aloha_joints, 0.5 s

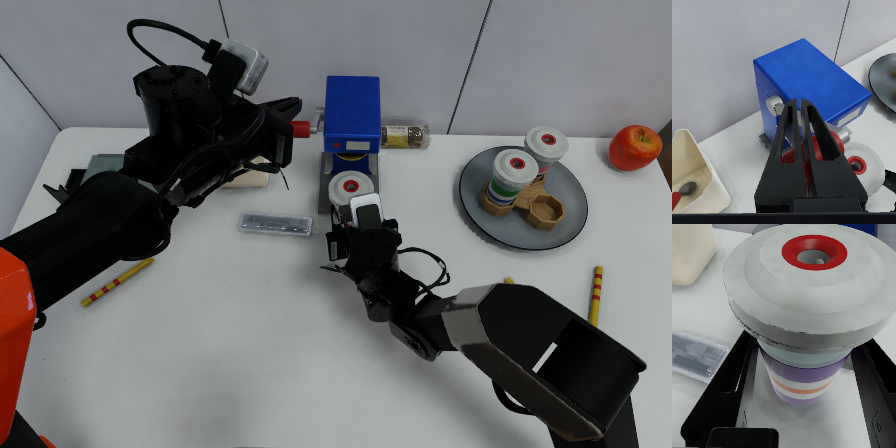R joints 46 127 -56 -55 -30 7, 426 -12 77, 94 25 -24, 26 -97 1, 52. L joints -30 107 -85 -8 -5 1, 454 66 268, 80 -54 -27, -56 -83 0, 3. Camera 56 0 656, 50 2 -86, 3 -100 0
[-0.519, 1.864, -1.487, -0.145, -0.091, 0.025, 0.03, 0.800, 2.213, -0.971, -0.962, -0.526, 0.126, 0.56]

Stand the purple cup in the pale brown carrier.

[-0.518, 1.864, -1.488, -0.145, -0.092, 0.025, 0.02, 0.818, 2.150, -0.967, -0.929, -0.543, 0.130, 0.13]
